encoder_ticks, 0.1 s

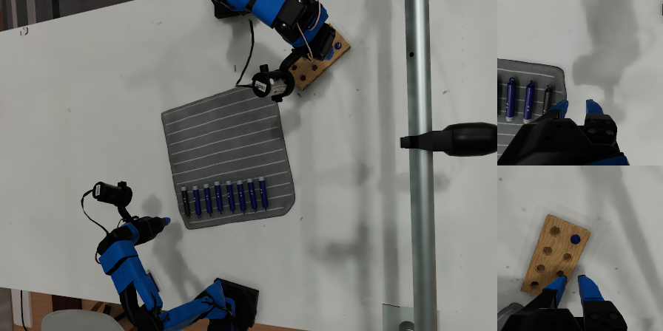R joints -51 4 10 68 13, -186 -175 68, -12 8 -99, -89 42 14, 14. L joints -52 14 1 75 70, 159 154 56, 1 0 -100, 93 36 0, 23. Camera -263 -25 665, 34 7 -94, -94 -1 -34
1467,2089,2164,2821,2195,14,1454,2204,2054,2904,2841,23

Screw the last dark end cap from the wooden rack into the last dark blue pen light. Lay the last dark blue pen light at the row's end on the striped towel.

1449,2115,2140,2839,2217,14,1348,2213,2035,2928,2776,24
